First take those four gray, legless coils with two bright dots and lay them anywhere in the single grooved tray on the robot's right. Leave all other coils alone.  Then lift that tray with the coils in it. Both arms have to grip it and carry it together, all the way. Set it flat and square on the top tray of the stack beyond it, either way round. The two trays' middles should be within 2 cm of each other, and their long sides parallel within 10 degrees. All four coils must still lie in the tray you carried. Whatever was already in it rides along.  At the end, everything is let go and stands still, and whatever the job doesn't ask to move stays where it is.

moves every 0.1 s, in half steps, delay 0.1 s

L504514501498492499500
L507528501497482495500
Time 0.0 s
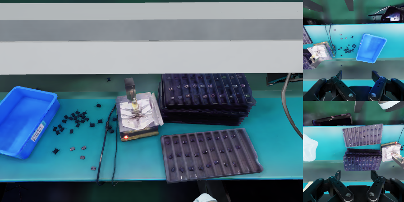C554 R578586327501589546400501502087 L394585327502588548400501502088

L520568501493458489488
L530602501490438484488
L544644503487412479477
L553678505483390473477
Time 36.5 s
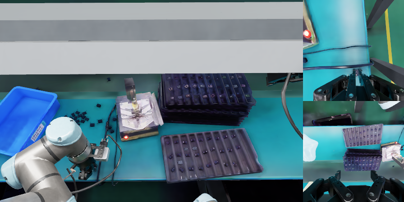C554 R579586327501589546400501502087 L442688308500600500491500400012

R522570508483496499491 L507400504500510500490
R534604510476494498480 L541370513500524500490
R541630513470492499480 L573352524500536500490
R548654514464490499474 L621378538500554500490
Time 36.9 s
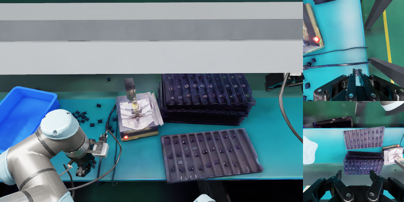C554 R581593328501592540400501500081 L444678309500600500487500401012

R553670515462490499478 L661410550499566502490
R555678515459488500473 L691446552499580502490
R557684516457488498479 L711472553499590502490
R555686515459488500473 L723490547500598500490
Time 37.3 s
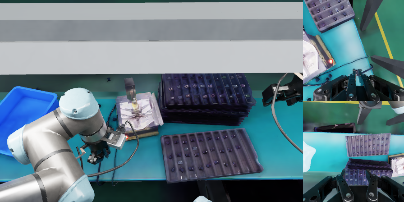C554 R588615330500597523400501495057 L465665315500600500458500409012

R555688515460490498479 L729500544500604500490
R551690514464490499478 L731506541500606500490
R548690514470492499483 L735508539500608500490
R542692512477494499488 L731528538500602500490
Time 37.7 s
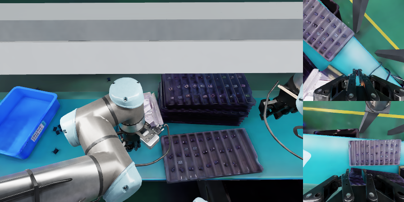C554 R595638332500600507400500491035 L492664321500600500424500435012

R536694509483496499494 L725546536500598500490
R529692509490498500500 L687576528500586500490
R522688505493498499500 L651598521500576500490
R516670503 L602602515500560500490
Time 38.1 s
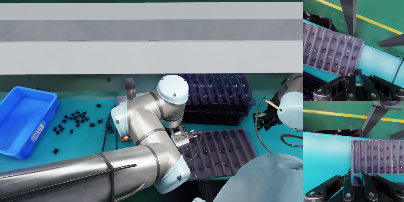C554 R599658333500600501401500490029 L515668325500600500406500466012

R510652500 L563598508499544502490
R506618499 L535580505499528502490
R501590498 L517564501499518502490
R501558498 L507544501500510500490
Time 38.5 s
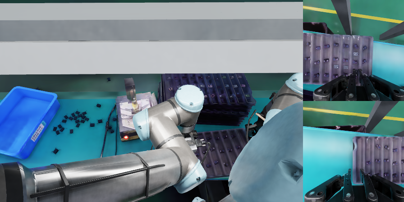C554 R600676334500600500401500489029 L524679326500600500401500486012

R500536497 L503528500
R500520497 L500518500
R501510498 L498512499
R500506500 L498510499
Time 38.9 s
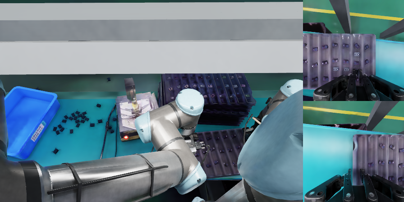C554 R600682333500600500401500489029 L525683326501600500401501489012

L498506499
L498504499
hold
hold
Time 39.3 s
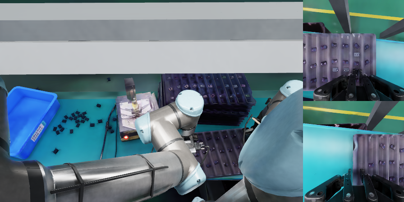C554 R601682333500600500401500489029 L525684326500600500401500489012

hold
hold
L500498500500500500517
L500498500500500500517
L497488497500500500517
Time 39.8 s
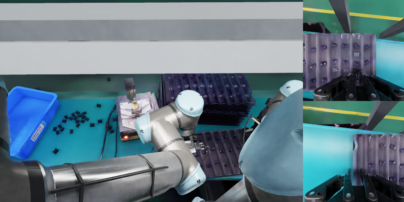C554 R601682333500600500401500489029 L525684326500600500401500489012

L495476493500500500517
L476470470500500500509
L456468443
L439478421
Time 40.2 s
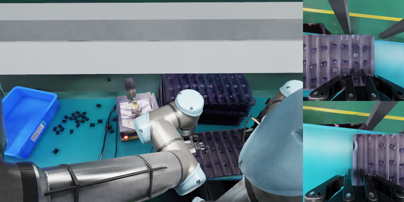C554 R600682333500600500401500489029 L523682324500600500401500489030

L426488405
L435502418
L448514434
L468514458
